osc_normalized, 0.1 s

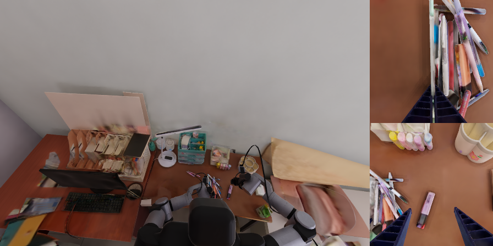R 443 -312 151, 47 3 -88, 0 -100 -4, 69. L 392 -109 16, 36 -25 -90, -6 -97 25, 5. Camera -53 59 1300, 68 3 -73, 6 -100 1

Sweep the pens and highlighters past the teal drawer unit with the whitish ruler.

[0.000, 0.000, 0.000, 0.000, 0.000, 0.000, -0.35, -0.007, -0.003, -0.001, 0.003, 0.006, 0.000, 1.00]
